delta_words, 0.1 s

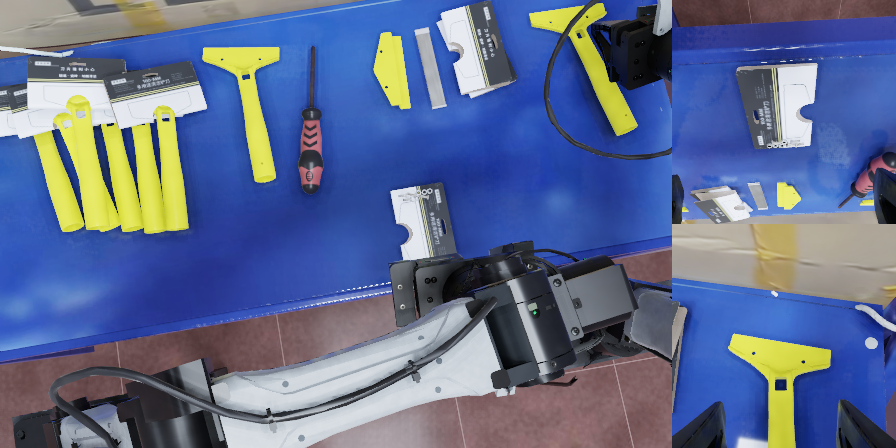R 332 696 342, -24 70 67, 94 0 34, 55. L 123 686 56, -6 93 35, -99 -1 -16, 97. Camera 799, 0 99 15, 100 0 0

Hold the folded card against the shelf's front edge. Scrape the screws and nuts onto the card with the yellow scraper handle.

done
